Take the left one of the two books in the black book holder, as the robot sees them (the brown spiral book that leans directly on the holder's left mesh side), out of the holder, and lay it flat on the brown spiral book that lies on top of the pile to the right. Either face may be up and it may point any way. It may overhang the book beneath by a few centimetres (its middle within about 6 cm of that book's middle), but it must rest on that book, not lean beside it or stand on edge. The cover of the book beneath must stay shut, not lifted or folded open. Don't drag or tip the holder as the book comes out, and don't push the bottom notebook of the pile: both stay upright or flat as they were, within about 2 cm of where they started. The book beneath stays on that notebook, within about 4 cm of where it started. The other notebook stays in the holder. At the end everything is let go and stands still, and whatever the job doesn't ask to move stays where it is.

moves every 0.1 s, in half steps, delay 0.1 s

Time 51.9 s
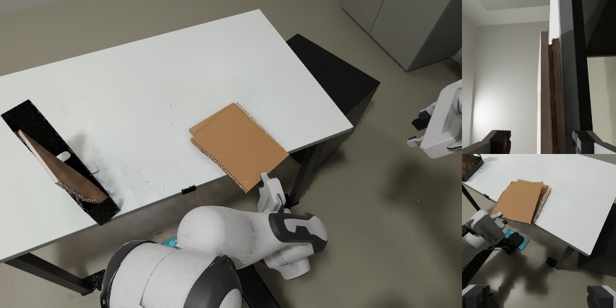C558 R605643354458587527554500584078e602574225 L523711358471493595495600506050e477620265

L503474435
L490470458
L482470474
L480472480
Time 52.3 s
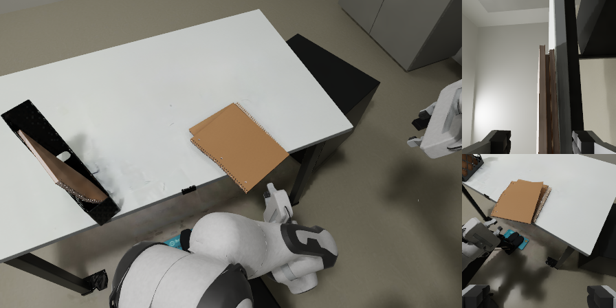C558 R605643354458587527554500584078e602574225 L526712351472492596495600506050e480619264

L482476480
L482478480
L483484481
L488490481
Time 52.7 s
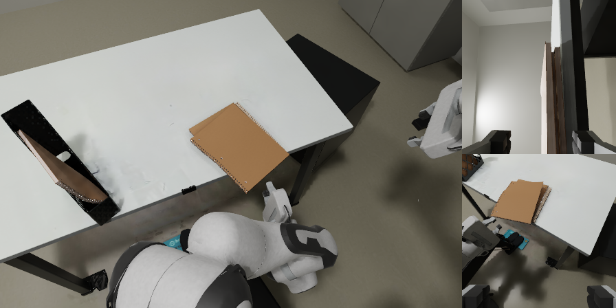C558 R605643354458587527554500584078e602574225 L525709351471491595495600507050e480617263

L494500483
L500506487
L503508492
L504508500
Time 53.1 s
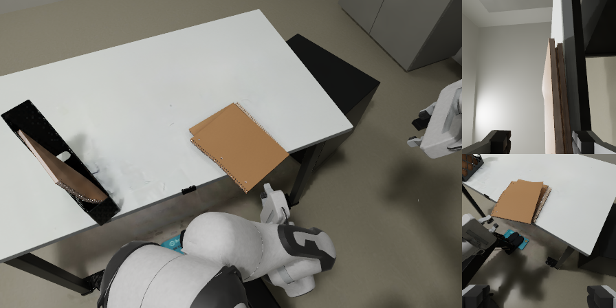C558 R605643354458587527554500584078e602574225 L523708349472492596495600506050e478614262

L503504503
L502504505
L502504505
L502504505
L502504505
L502504505
L502504505
L502504505
L502504505
L502506505
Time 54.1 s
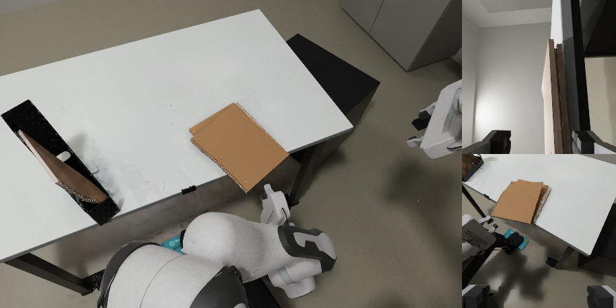C558 R605643354458587527554500584078e602574225 L523708348472492596495600506050e478614262

L503506503
L502504501
L502502501
hold
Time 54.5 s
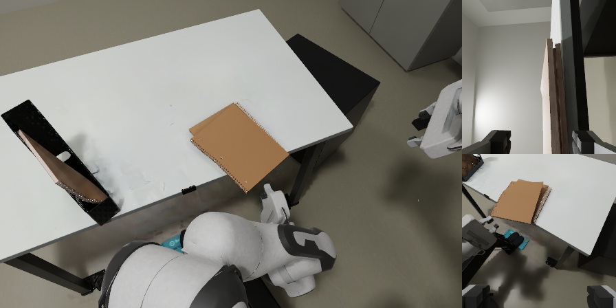C558 R605643354458587527554500584078e602574225 L523709349471493596495600506050e478615263

hold
hold
hold
hold
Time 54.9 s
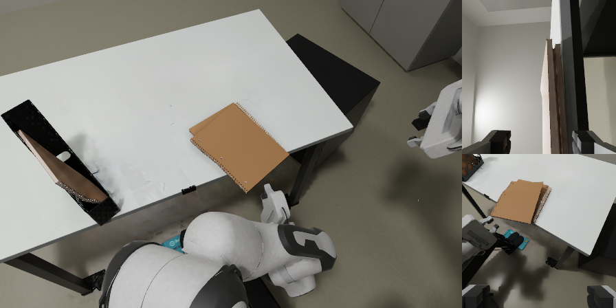C558 R605643354458587527554500584078e602574225 L524709349471493596495600506050e478615263

hold
hold
hold
hold
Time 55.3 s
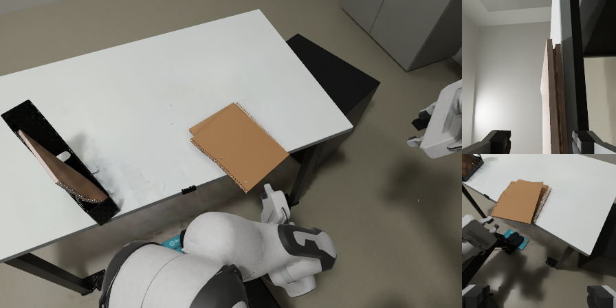C558 R605643354458587527554500584078e602574225 L524709349471493596495600506050e478615263

hold
hold
hold
hold
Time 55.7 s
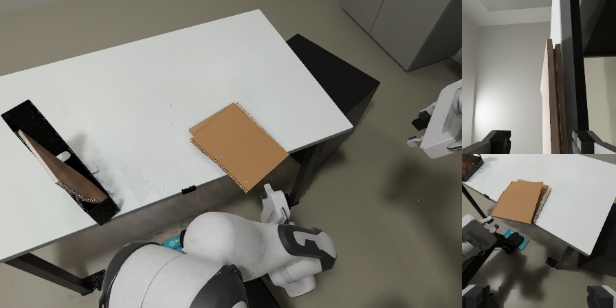C558 R605643354458587527554500584078e602574225 L524709349471493596495600506050e478615263

done
